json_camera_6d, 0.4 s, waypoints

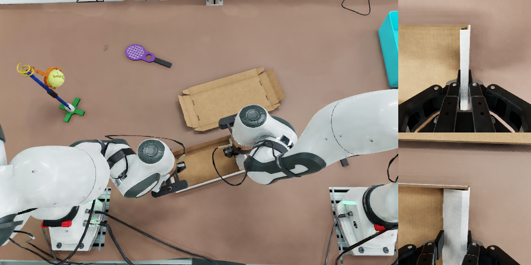R 156 81 1028, 3 34 94, 95 -30 7, 36. L -108 160 1024, 5 32 95, -95 30 -5, 9. Camera 1036, -4 -33 -94
{"right": {"position": [0.156, 0.081, 1.028], "rotation": [-0.308, -0.891, 0.334, 0.951, -0.301, 0.074], "gripper": 0.036}, "left": {"position": [-0.108, 0.160, 1.024], "rotation": [0.298, 0.900, -0.319, -0.953, 0.298, -0.050], "gripper": 0.009}}

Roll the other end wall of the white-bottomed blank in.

{"right": {"position": [0.153, 0.079, 1.026], "rotation": [-0.307, -0.894, 0.327, 0.951, -0.298, 0.078], "gripper": 0.034}, "left": {"position": [-0.109, 0.160, 1.024], "rotation": [0.299, 0.899, -0.319, -0.953, 0.299, -0.052], "gripper": 0.000}}
